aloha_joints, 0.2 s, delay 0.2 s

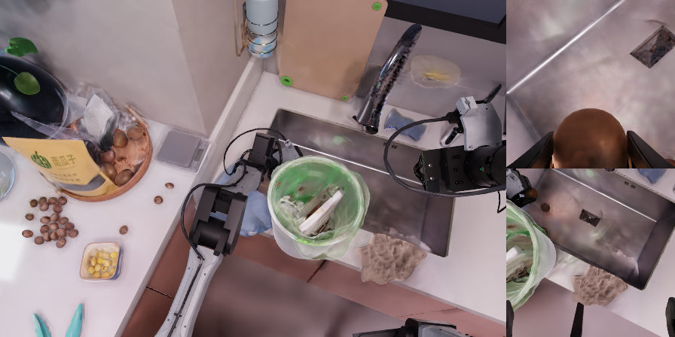R joints -12 78 98 -83 -5 -12, 283 -295 315, 45 -1 -89, 2 -100 2, 98. L joints -25 175 131 -7 24 36, 551 -85 -152, 34 -61 -72, -92 -39 -11, 45. Camera 54 56 842, 45 -3 -89, -10 -99 -2
[-0.442, 3.058, 2.281, -0.126, 0.413, 0.629, 0.45, -0.211, 1.369, 1.718, -1.451, -0.085, -0.212, 1.00]

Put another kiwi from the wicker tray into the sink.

[-0.443, 3.054, 2.273, -0.124, 0.406, 0.624, 0.45, -0.211, 1.369, 1.718, -1.451, -0.085, -0.212, 1.00]
